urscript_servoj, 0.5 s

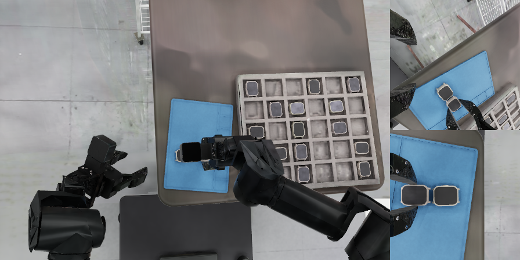R joints -27 -10 68 -79 33 54 56, 323 20 -136, 0 17 -98, 100 5 1, 39. L joints 18 20 1 -107 -5 51 -50, 303 222 -86, 28 -51 -81, -56 -77 29, 67. Camera 281 190 843, 12 -15 -98, -2 -99 14
servoj([-0.4685, -0.1818, 1.1954, -1.3783, 0.5713, 0.9452, 0.9822]) # right
rq_move(156) # right
servoj([0.3073, 0.3564, 0.0243, -1.8625, -0.0932, 0.8856, -0.8814]) # left
rq_move(84) # left

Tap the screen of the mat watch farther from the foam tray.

servoj([-0.5007, -0.2042, 1.2351, -1.4247, 0.5154, 0.9889, 0.9774]) # right
rq_move(117) # right
servoj([0.3243, 0.2701, -0.1245, -1.9731, -0.0730, 0.9954, -0.6935]) # left
rq_move(255) # left
